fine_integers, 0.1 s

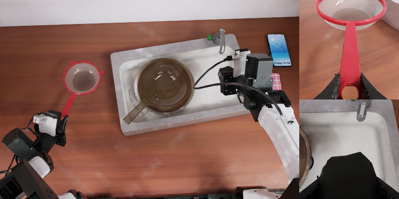R 394 -234 173, 68 8 -73, 12 -99 0, 47. L 303 331 75, 86 -30 -41, -36 -93 -6, 15. Camera 19 34 909, 38 -1 -93, -4 -100 -1
39377,-23415,17308,-28727,-1747,-11397,4744,30267,33060,7473,24689,-5048,16146,1547

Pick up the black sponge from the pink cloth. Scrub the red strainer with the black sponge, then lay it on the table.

39162,-23593,15799,-28957,-1489,-10915,562,29281,32614,5039,24777,-4489,15508,0
